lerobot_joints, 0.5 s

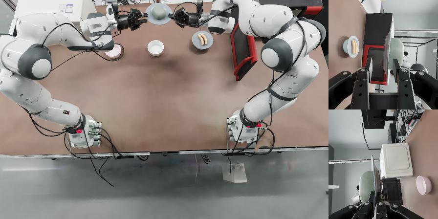R joints 22 9 7 -124 122 130 -52, 548 -66 344, 34 93 -13, -5 -13 -99, 5. L joints -16 6 -15 -125 -120 137 49, 544 78 345, 36 -91 -19, 8 -18 98, 36. Camera -267 -14 1202, 29 0 -96, -3 -100 -1
{"right_j1.pos": 21.9, "right_j2.pos": 9.1, "right_j3.pos": 7.3, "right_j4.pos": -124.0, "right_j5.pos": 122.3, "right_j6.pos": 129.8, "right_j7.pos": -52.1, "right_grip.pos": 5, "left_j1.pos": -16.1, "left_j2.pos": 6.2, "left_j3.pos": -15.4, "left_j4.pos": -125.3, "left_j5.pos": -120.2, "left_j6.pos": 136.5, "left_j7.pos": 48.6, "left_grip.pos": 42}

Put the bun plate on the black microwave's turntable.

{"right_j1.pos": 22.2, "right_j2.pos": 9.1, "right_j3.pos": 7.3, "right_j4.pos": -124.0, "right_j5.pos": 122.3, "right_j6.pos": 129.8, "right_j7.pos": -52.0, "right_grip.pos": 0, "left_j1.pos": -16.0, "left_j2.pos": 5.0, "left_j3.pos": -15.0, "left_j4.pos": -126.4, "left_j5.pos": -119.5, "left_j6.pos": 135.7, "left_j7.pos": 48.5, "left_grip.pos": 41}
